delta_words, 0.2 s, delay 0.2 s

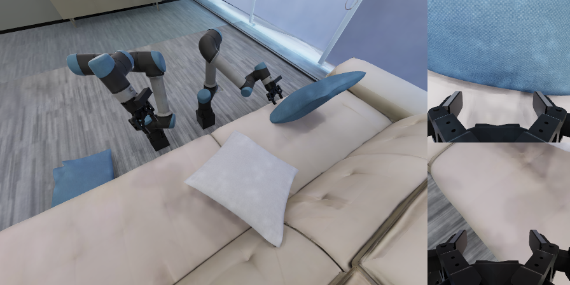R -289 554 442, 29 94 -17, -14 -14 -98, 77. L 490 799 879, 56 61 -56, -70 -1 -71, 85. Camera 1243, 0 85 53, 100 0 0

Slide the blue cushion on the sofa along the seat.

R left 55 down 28 away 68 tipaway 8 cw 11 tipright 3 open 8 L down 2 near 1 tipaway 0 open 1
